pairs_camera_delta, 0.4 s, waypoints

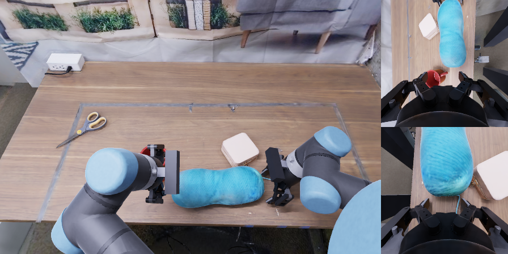R 242 191 807, -31 56 77, -1 -81 58, 85. L -71 127 692, 22 20 96, 0 98 -20, 85. Camera 795, 0 -58 -81

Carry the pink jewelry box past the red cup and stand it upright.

R: position x=+38 y=-73 z=-14 rotation rx=+1.3 ry=-2.9 rz=+13.9 | L: position x=+102 y=-61 z=+107 rotation rx=-17.3 ry=+22.6 rz=+1.5
